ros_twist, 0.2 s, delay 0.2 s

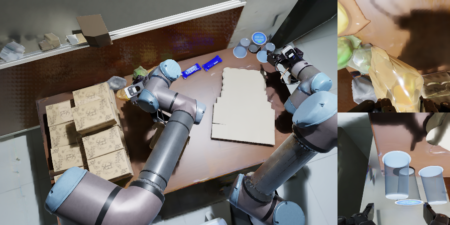R 667 -600 123, 87 0 -50, -1 100 0, 79. L 640 107 120, 17 55 -82, -96 29 0, 38. Camera 215 66 1146, 28 -9 -95, -30 -96 0

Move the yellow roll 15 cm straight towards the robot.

right_twist: {linear: {x: 0.000, y: 0.000, z: 0.000}, angular: {x: 0.00, y: 0.00, z: 0.00}}
right_gripper: {position: 0.080}
left_twist: {linear: {x: -0.041, y: -0.003, z: -0.044}, angular: {x: 0.00, y: 0.00, z: 0.05}}
left_gripper: {position: 0.038}
